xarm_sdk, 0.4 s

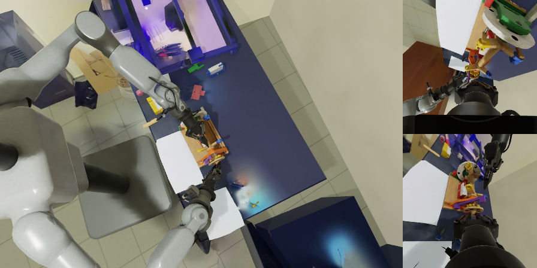R 595 -176 136, 56 57 -61, 70 8 71, 19. L 575 -96 207, 29 -75 -59, 89 44 -13, 0. Camera 461 -308 1344, 9 23 -97, 93 -36 0
right.set_servo_cartesian([595.4, -176.4, 136.0, 130.5, -20.7, 118.8])
right.set_gripper_position(180)
left.set_servo_cartesian([574.7, -96.4, 207.4, -167.2, 52.9, 126.9])
left.set_gripper_position(0)

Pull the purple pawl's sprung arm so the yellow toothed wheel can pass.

right.set_servo_cartesian([595.5, -176.5, 136.1, 130.4, -20.8, 118.8])
right.set_gripper_position(0)
left.set_servo_cartesian([575.9, -108.6, 211.7, -163.3, 56.8, 132.3])
